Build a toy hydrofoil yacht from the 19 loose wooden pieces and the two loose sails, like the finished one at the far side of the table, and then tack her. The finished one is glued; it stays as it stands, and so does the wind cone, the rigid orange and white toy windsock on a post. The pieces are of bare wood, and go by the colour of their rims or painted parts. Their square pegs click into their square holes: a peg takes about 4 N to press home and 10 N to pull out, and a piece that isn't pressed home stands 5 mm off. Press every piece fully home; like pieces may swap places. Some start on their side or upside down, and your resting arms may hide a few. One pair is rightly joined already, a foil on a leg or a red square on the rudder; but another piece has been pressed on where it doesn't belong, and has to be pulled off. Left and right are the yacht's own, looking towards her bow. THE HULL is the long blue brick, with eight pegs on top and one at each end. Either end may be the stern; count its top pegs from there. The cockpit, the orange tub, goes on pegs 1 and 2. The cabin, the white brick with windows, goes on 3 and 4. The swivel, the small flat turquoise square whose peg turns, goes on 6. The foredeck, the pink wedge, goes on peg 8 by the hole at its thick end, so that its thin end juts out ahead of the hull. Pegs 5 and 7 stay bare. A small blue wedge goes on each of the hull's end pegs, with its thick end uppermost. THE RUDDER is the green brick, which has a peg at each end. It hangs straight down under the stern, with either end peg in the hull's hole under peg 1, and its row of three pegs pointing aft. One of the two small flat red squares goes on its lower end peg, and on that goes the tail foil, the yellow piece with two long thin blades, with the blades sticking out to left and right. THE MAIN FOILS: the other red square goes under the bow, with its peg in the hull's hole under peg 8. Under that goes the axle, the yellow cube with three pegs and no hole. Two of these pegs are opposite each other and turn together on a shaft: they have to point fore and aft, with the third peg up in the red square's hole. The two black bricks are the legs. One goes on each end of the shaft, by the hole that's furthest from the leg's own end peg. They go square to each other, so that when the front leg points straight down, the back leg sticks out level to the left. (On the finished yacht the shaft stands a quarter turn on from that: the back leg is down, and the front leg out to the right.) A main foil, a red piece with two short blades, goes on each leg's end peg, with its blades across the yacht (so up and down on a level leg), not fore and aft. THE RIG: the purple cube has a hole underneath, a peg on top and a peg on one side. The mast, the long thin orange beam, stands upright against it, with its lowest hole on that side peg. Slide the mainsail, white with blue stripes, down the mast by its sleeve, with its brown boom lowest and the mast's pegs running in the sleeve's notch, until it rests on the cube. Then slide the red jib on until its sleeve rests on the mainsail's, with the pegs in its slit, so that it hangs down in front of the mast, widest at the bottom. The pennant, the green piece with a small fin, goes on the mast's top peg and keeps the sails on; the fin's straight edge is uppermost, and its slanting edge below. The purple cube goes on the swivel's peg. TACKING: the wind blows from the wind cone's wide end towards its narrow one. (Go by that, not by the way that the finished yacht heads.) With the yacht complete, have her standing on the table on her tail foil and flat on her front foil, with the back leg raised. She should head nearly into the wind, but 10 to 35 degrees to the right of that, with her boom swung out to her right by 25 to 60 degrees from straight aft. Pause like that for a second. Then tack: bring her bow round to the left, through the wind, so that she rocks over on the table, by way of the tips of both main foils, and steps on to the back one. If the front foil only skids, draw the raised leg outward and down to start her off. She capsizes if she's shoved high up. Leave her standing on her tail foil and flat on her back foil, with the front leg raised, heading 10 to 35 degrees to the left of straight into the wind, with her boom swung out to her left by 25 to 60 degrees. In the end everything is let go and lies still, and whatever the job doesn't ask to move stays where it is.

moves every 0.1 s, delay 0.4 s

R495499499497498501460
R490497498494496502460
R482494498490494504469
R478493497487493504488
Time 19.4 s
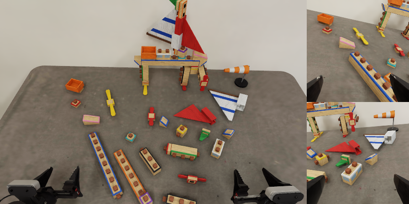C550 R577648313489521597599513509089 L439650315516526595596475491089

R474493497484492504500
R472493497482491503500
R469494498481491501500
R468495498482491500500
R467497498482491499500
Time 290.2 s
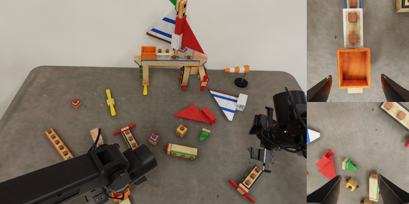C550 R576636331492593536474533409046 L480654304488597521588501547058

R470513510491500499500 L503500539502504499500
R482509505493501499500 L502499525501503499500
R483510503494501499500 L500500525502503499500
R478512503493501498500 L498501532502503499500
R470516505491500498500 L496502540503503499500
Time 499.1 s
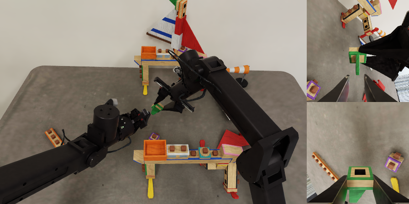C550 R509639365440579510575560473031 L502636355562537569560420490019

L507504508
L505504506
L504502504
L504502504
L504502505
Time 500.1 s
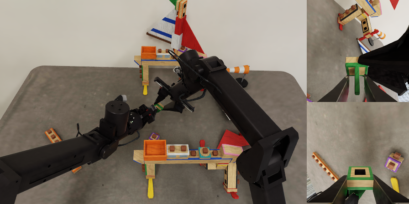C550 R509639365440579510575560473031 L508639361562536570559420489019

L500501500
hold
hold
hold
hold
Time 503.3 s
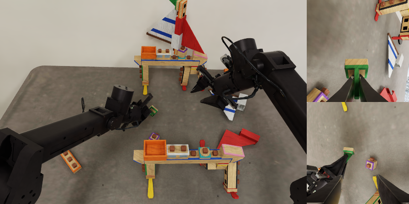C550 R541619360449578536571562467044 L503654369556565552561426528006

R523497492505507497500 L491511498489496500496
R527502485506508497500 L491511499488495500496
R534499481508510497500 L488513500485494500496
R523497491506507497500 L491511498489496501496
R521501489505507497500 L491510496489496500496
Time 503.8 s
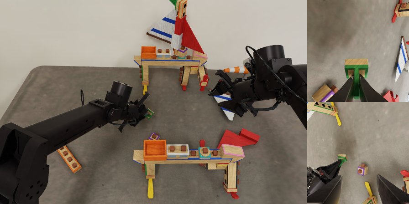C550 R552618354456577546570562464044 L501657370553573543560432542006

R525507483506508497500 L490509496487495500496
R532506478507511496500 L487511497485493500496
R521502488506507497500 L490509497489495501496
R519505488506507497500 L491509495489495500496
R522510483506509497500 L490508495487495500496
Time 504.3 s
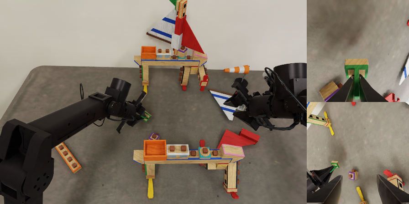C550 R564619345465574557568562460044 L497661370551579533557440556006

R528511478507511496500 L487510495485493500496
R527513479508511496500 L485510492483492500496
R525516478507511495500 L485510490482492500496
R520512484506509496500 L487508491484493500496
R519513485506509496500 L486508490483492501496
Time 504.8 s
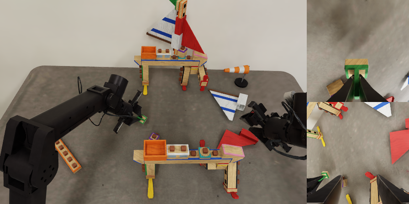C550 R574623335477570567565563457044 L493663369549584522552451570006

R519516484507509496500 L485507488480491501496
R514510489504507497500 L488506490485493501496
R512507492504506498500 L488507489485492501496
R512510491505506498500 L488506489484492500496
R510508493503505498500 L490505490487493500496
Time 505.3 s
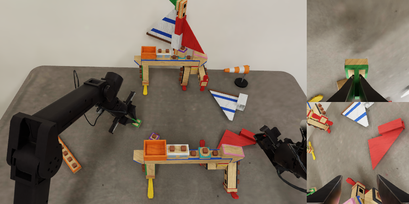C550 R583632324491565575562563453044 L488665367548588507544469584006

R506500499502502498500 L489505489487493501496
R503497501 L491504489486493501496
R502498501 L490506489485493500496
R502497501 L489509488485493501496
R502497501 L492511491490495501496
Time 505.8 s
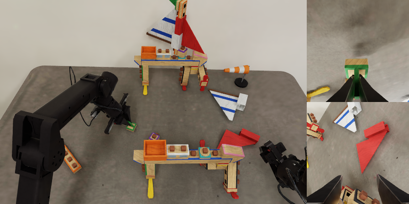C550 R586636321497563578560563451044 L483667364548588496535486593006

R502498501 L496511493494497501496
R501498501 L498511495496498501496
L498511496497498501496
L498509496497499501496
L498509497497499501496
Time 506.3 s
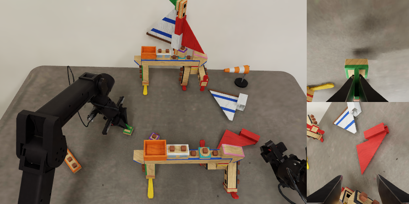C550 R587636321497562578560563451044 L481670362548587488529497596006

L498509497497499501496
L498507497
L498505496
L498504495497499501496
L498504495497499501496
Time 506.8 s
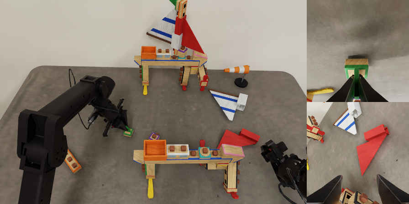C550 R587635321498562578560563451044 L481672362548587488529497596006

L498504496497499501496
L498503496
L498503496
L498502497
L498502498
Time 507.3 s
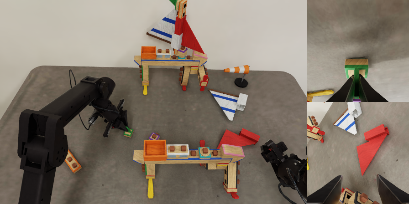C550 R587635321498562578560563452044 L481673362548587488529498596006

L498502498
L499501499
hold
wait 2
L499501499500500500515
L499501499500500500515
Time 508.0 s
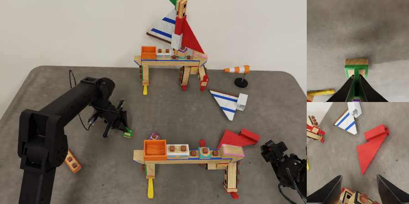C550 R587635321498562578560563452044 L481673361548587486528500596006

L500500500500500500512
L501498503
L501498503
L501498502
L501499502
R498493506499497498512 L497492503
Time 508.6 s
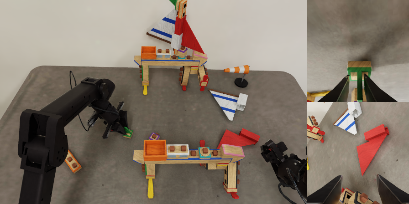C550 R587635321498562578560563452044 L480674361547587485528501596019

R496485513498494496512 L493485504
R494480520496490494507 L490481502
R493479523494488493500 L489481500
R493486518495490494500 L492485499
R490486522494488493500 L488481498501501500500
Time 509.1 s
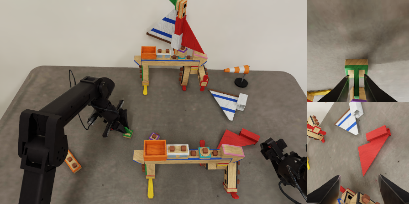C550 R586632324497562578563562454054 L479671362548587487528499596019

R487483530493485491500 L484476498503502501500
R486485532494484491500 L478470496507503503500
R486494526494485492500 L475469493510503504500
R487497522494486494500 L475473490511503504500
R486499522495487494500 L474475490512504505500
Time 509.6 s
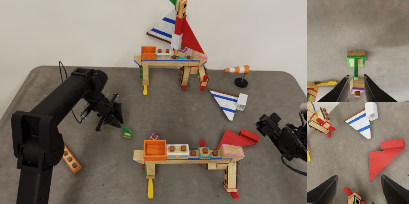C550 R583621337491569572578550462055 L474663363548587487528499596019

R484502521495487494500 L474476489513504506500
R483504520495487494500 L474477488513504506500
R483507519495486494500 L474478485513504507500
R481509517495486494500 L473480483513504508500
R481510515495487494500 L475481483512504508500
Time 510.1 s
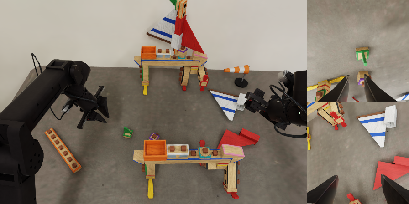C550 R576618352484575564590537479055 L461648358541591502533483593019

R479513513495486494500 L474484482512503508500
R478515512495486494500 L474486479513503509500
R479516510495487495500 L476487480513503509500
R477518507496486494500 L476489479513503509500
R474520506496485494500 L475491476512503510500
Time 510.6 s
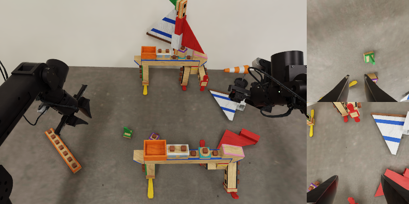C550 R569620360479579557596528495055 L450640350532593515538472588019

R476519504496487494500 L479493479511503509500
R475521502496486494500 L481495481511503510500
R472523500496485493500 L480498479511503510500
R477520499496488495500 L484497484509502509500
R477521497496487495500 L486498487508501508500
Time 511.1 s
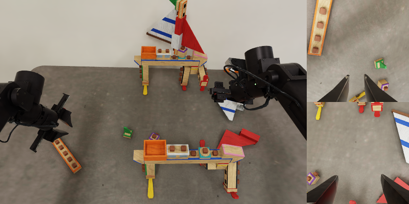C550 R556627365475584548597519518055 L438636336520593532545463581019

R474522497496485494500 L486500486508501508500
R475521496496487495500 L488501487506501507500
R476522493496487495500 L490499491506502507500
R474522493496486494500 L490500491506502506500
R476521493496487495500 L491500492506501505500
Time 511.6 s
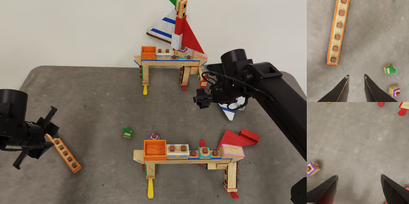C550 R544635365473588539592511538055 L431636327509590542551460576019

R476523491496487495500 L495498498504501504500
R475524490496486494500 L498497502503501502500
R477522491496487495500 L499497503
R477524488496487495500 L500497503
R476524488497486495500 L500497502
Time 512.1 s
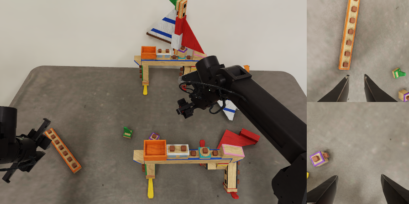C550 R534642363473591532584506554055 L428637323504589546554459574019

R478522489497488496500 L500497502
R479521489497488496500 L500498502
R482520491498489496500
R485518491497491496500
R487517491497492497500
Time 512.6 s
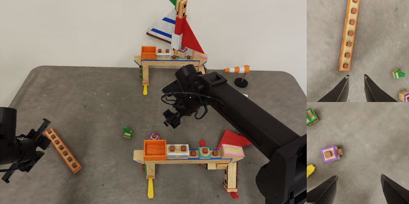C550 R521651359475594523570501572055 L427637323504588547554458573019

R490515492497493497500
R490516491497493497500
R492514492497495498500
R495513494497497498500
R497513495497498499500
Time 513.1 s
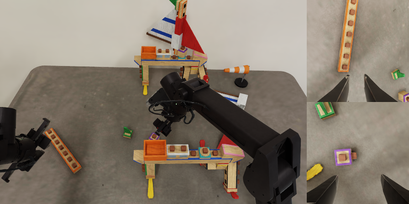C550 R514656356476595519559498581055 L427636324504588548555458573019

R496514496497498499500
R496513496498498499500
R496514495497498499500
R497512496497499499500
R499510497
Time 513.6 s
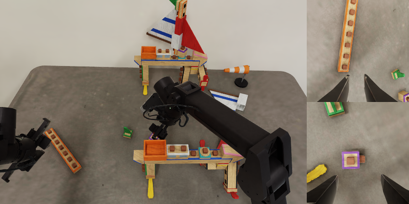C550 R512659355477596517554498584055 L427636324504588548555458572019

R499507497
R500506497
R500506497
R500506497
R500505497
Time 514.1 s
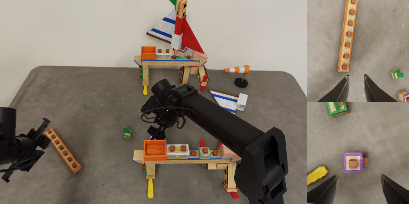C550 R510661355478596517553498585055 L427636324504588548555458572019

R500503497
R500502498
R500501498
hold
hold
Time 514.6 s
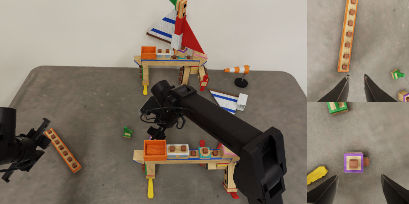C550 R510663354478596515553498585055 L427636324504588548555458572019

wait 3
R498507501
R496514502
R494519503
R493518504
R494514504
R495511504
